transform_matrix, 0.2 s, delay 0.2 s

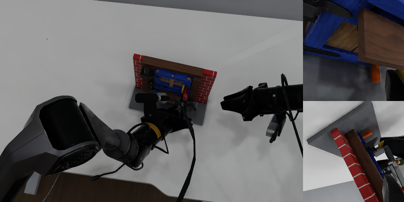R 348 -166 127, 7 80 -60, -80 40 44, 16. L 340 -48 60, 71 -47 -53, -15 -83 54, 16. Camera 5 -17 886, 39 5 -92, 13 -99 0
right matrix: -0.591 -0.804 0.070 0.348 -0.451 0.401 0.797 -0.166 -0.669 0.440 -0.600 0.127; gripper: 0.016
left matrix: 0.690 -0.147 0.709 0.340 0.304 -0.830 -0.467 -0.048 0.657 0.538 -0.528 0.060; gripper: 0.016

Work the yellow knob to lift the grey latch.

right matrix: -0.591 -0.803 0.070 0.348 -0.451 0.401 0.798 -0.166 -0.669 0.440 -0.599 0.127
left matrix: 0.752 -0.384 0.536 0.318 0.081 -0.752 -0.654 -0.030 0.655 0.535 -0.534 0.060; gripper: 0.000
